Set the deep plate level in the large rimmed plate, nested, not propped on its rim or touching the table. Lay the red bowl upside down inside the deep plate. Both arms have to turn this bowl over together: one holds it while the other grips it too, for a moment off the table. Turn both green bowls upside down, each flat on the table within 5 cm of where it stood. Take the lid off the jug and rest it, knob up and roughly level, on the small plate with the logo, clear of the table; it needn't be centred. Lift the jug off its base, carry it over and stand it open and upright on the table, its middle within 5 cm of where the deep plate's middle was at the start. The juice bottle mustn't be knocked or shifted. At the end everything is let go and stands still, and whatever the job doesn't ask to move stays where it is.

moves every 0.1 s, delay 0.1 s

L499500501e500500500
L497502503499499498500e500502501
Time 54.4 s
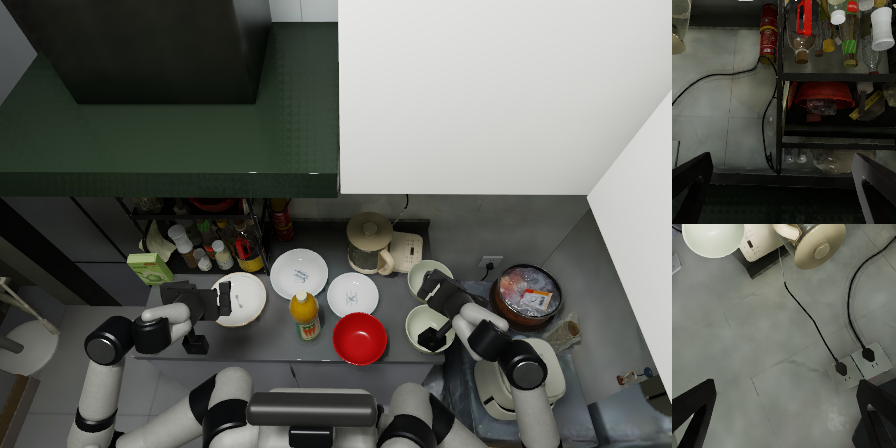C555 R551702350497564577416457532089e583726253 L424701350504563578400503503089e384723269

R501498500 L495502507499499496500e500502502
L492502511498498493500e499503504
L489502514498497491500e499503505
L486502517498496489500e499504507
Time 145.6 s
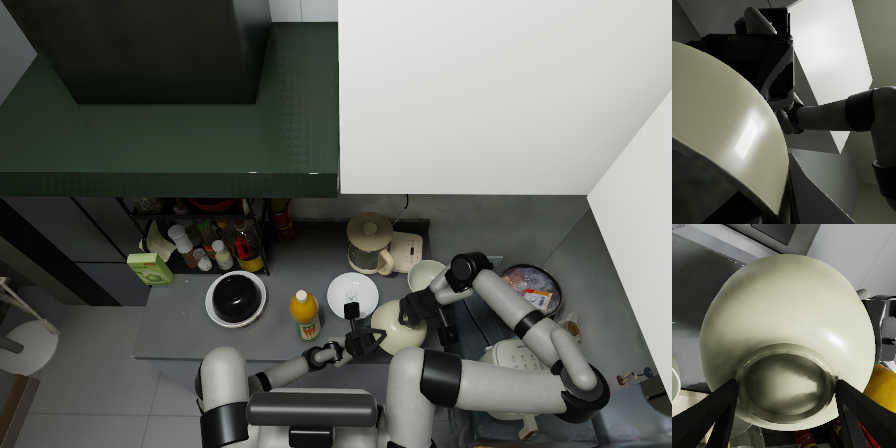C555 R539752350465594494415466460062e592682291 L525754341558419496425449458006e423759301

R501497499
R501498499
L500502500
L500502500
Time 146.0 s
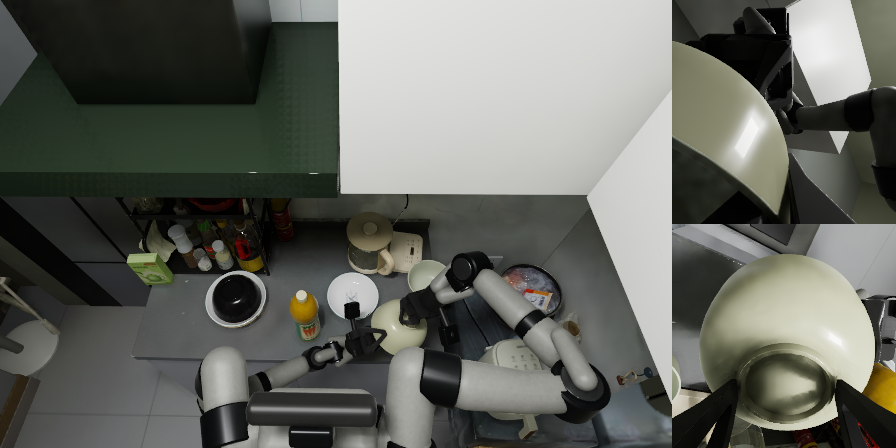C555 R539752350465594494415466460061e592681290 L525753341558418496425449458006e423759301

L500502500
L500502500
L500502500
hold
L500502500
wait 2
R500500501500500500508
hold
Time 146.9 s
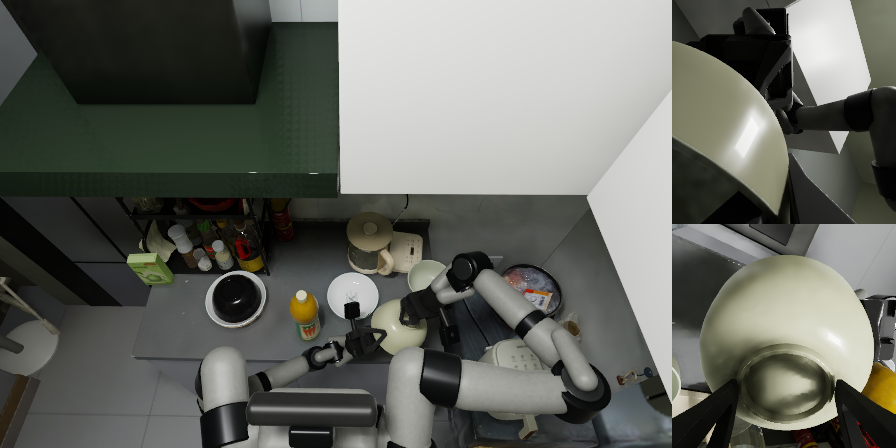C555 R539752350465593494415465460060e592681290 L525753341557418496425449458006e423759301

hold
R500500500500500500508
hold
hold
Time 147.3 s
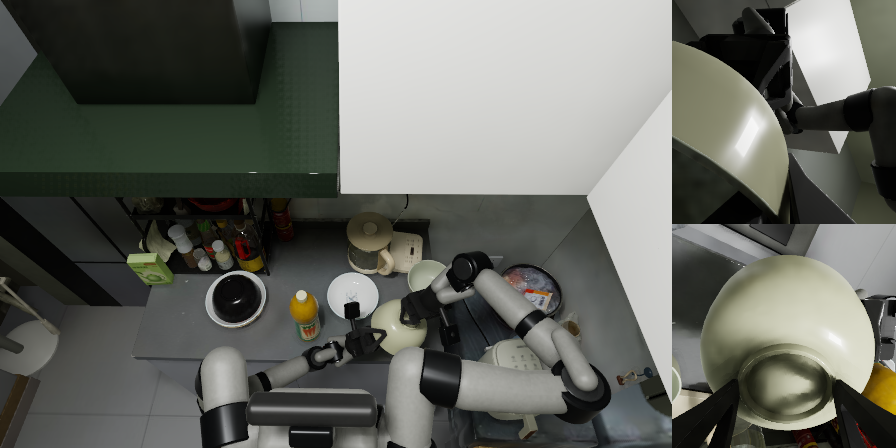C555 R539752350465593493415465460060e592681290 L525753341557418496425449458006e423759301

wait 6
R501499500
R501498500
R501498500
R501497500
R501497501
R501498501
R501498501
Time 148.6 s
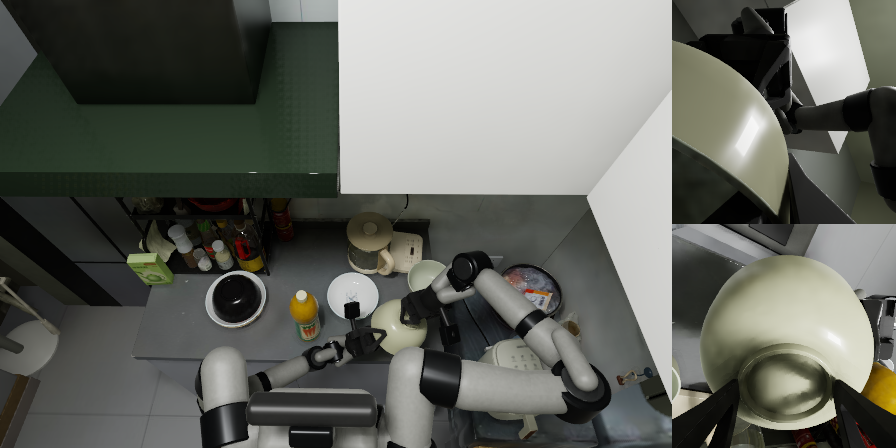C555 R539751350465593493415465460059e592681290 L525753341557418495424450458006e423759301

R501498501
R501498501
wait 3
R500501500
R499502500
L500500500500500500514
hold
hold
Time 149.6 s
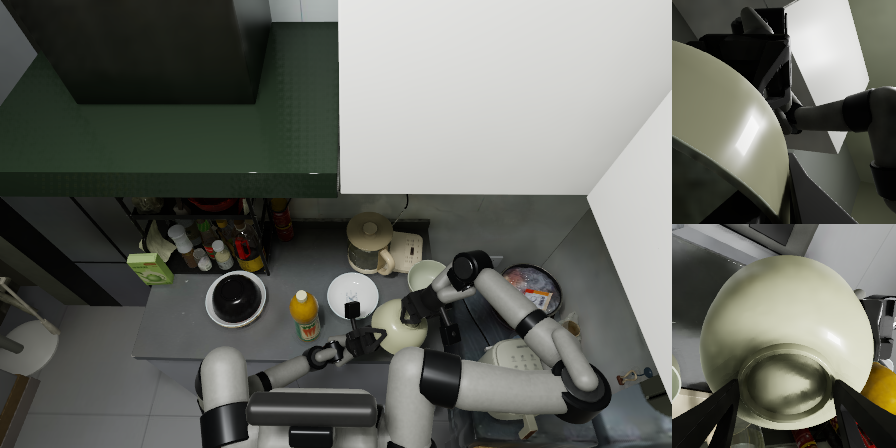C555 R540751350465593493415465460059e592681290 L525753341557418495424450458017e423759301

L500500500500500500491
L500500500500500500490
R500500500
hold
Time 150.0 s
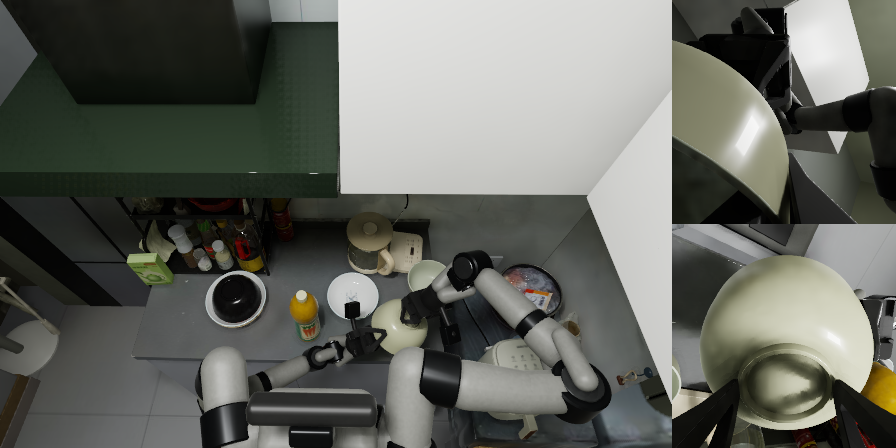C555 R540751350465593493415465460059e592681290 L525753341557418495424450458007e423759301

hold
hold
L500500500500500500493
L500500500500500500493
L500500500500500500494
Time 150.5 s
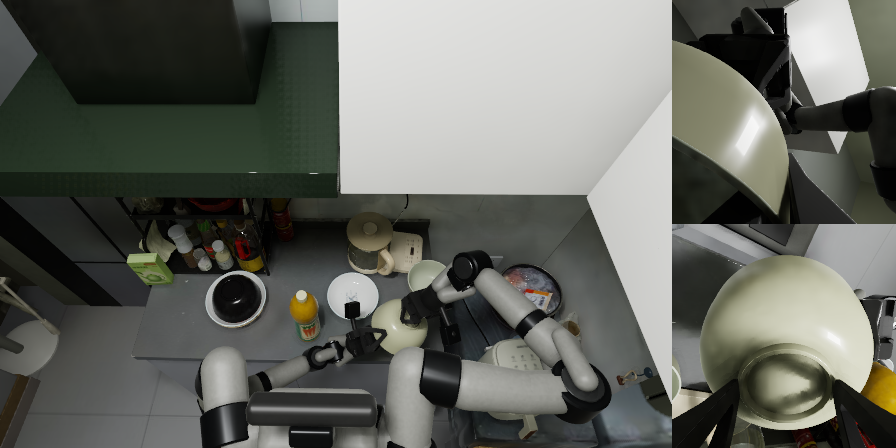C555 R540751350465593493415465460059e592681290 L525753341557418495424450458006e423759301

L500500500500500500495
L500500500500500500495
R500500500500500500514
hold
R500500500500500500496
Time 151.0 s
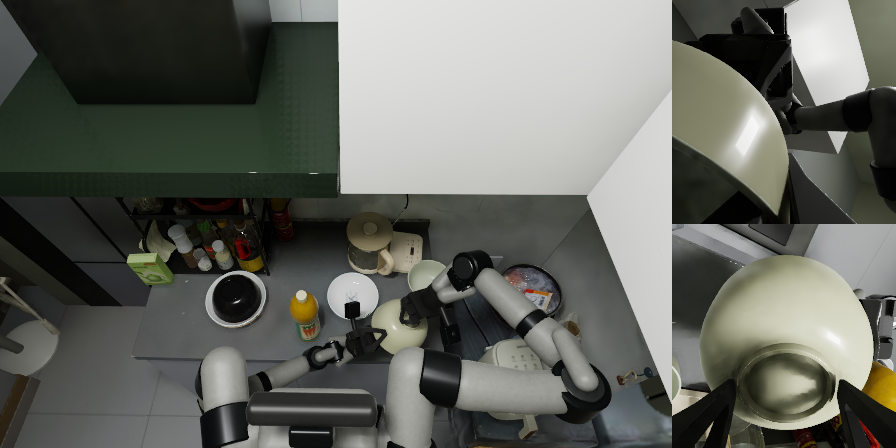C555 R540751350465593493415465460071e592681290 L525753341557418495424450458006e423759301

R500500500500500500495
R500500500500500500495
hold
hold
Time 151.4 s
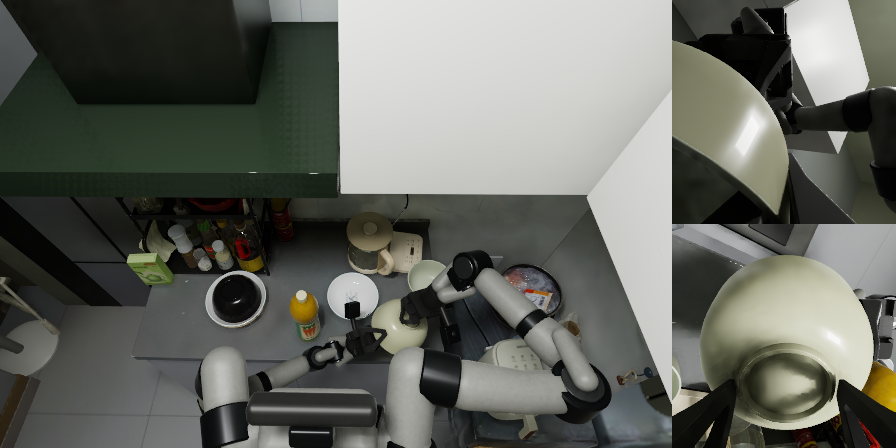C555 R540751350465593493415465460063e592681290 L525753341557418495424450458006e423759301

hold
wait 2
R499502500
R499503500501500499500
R499503500
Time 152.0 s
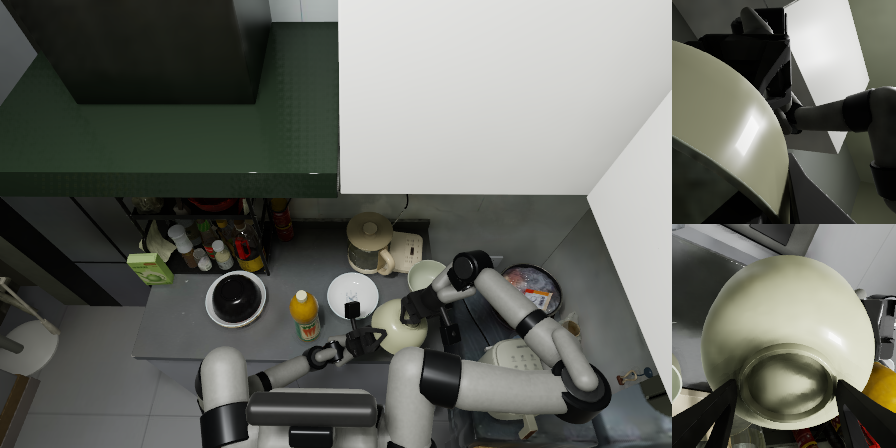C555 R540751350465594494415466460062e592681290 L525753341557418495424450458006e423759301

R498504501501500498500
R498503500
R498502499
R498501499500500500495
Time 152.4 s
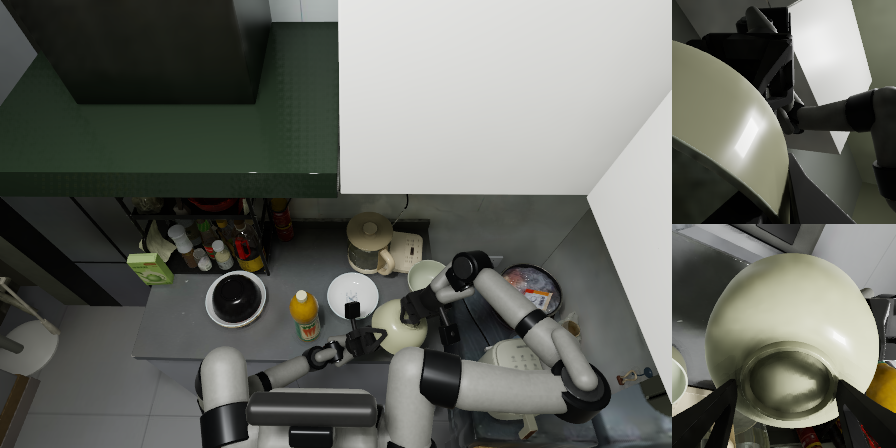C555 R540752350467594495414468460062e592681290 L525753341558418496425449458006e423759301

R498501499500500500495
R499501499500500500495
R500501500500500500495
R499501499500500500495
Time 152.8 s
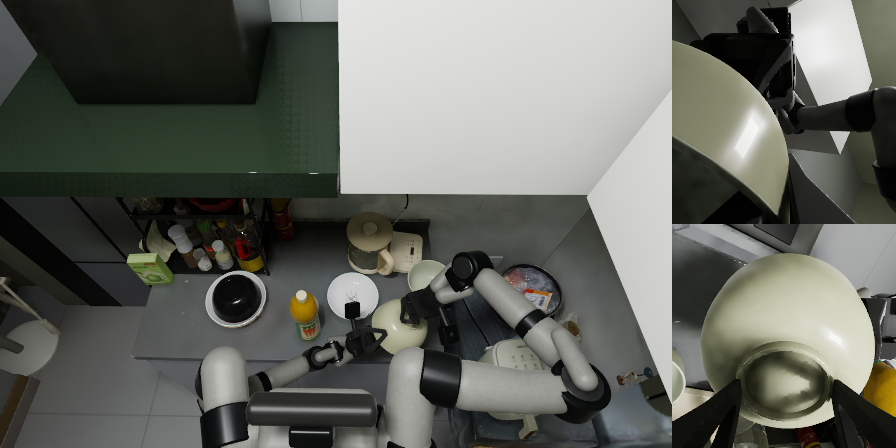C555 R539752350466594494414467461054e592681290 L525753341558419496425449458006e423759301

R500501499500500500495
hold
hold
hold
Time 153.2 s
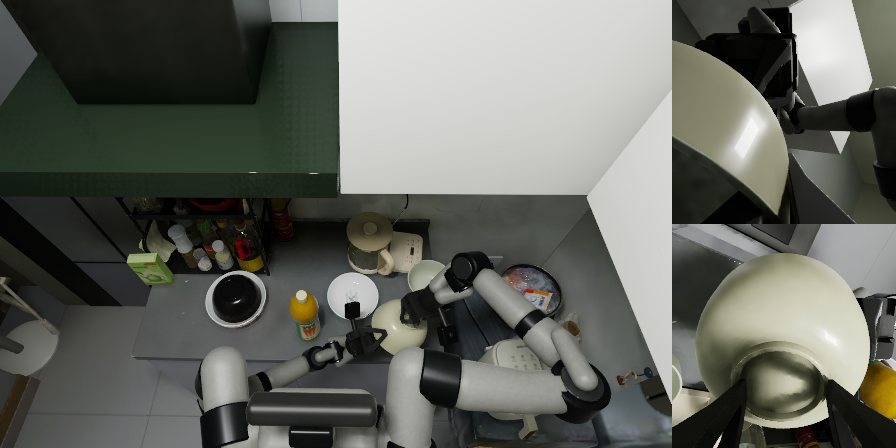C555 R539752350466594494414467461050e592681290 L525754341558419496425449458006e423759301

hold
hold
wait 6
R501500501500500500518
R502499500500500500518
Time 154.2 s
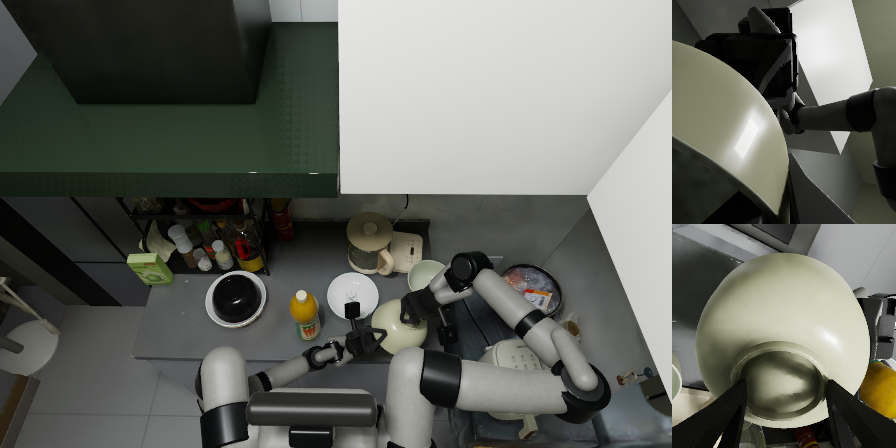C555 R539752350467594495414468460057e592681290 L525754341558418496425449458006e423759301

R501498499500500501510
R502499499
R500500498
R498502497
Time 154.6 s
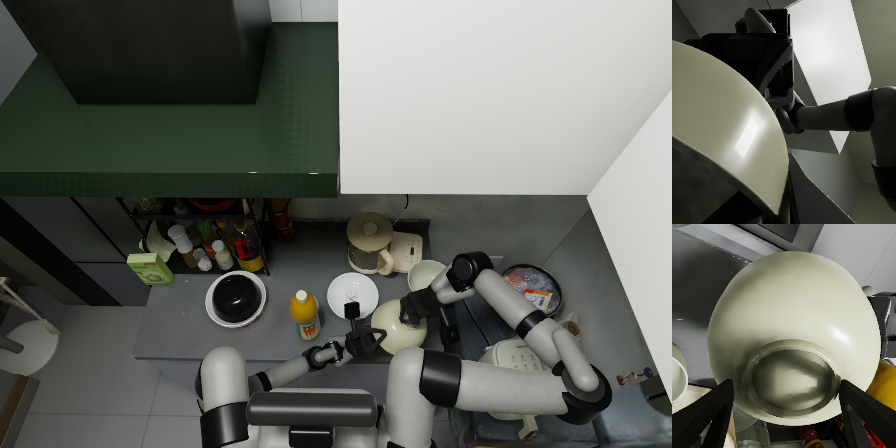C555 R540752351467594496414468461066e592680290 L525754341558418496425449458006e423759301

R498501498
R498500497
R499500497
R498500497
R498500497
R499500497
R499500498
